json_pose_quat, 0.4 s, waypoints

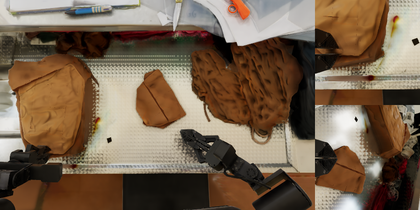R 280 -38 125, 51 68 -53, 80 -60 0, 0. L 220 432 90, 25 -2 -97, -97 5 -25, 9. Camera 222 52 962, 18 0 -98, 0 -100 0
{"right": {"position": [0.280, -0.038, 0.125], "rotation": [0.218, -0.781, -0.392, -0.435], "gripper": 0.000}, "left": {"position": [0.220, 0.432, 0.090], "rotation": [0.085, -0.683, 0.719, -0.093], "gripper": 0.009}}

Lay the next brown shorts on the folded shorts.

{"left": {"position": [0.270, 0.431, 0.233], "rotation": [0.152, -0.652, 0.722, -0.173], "gripper": 0.000}}
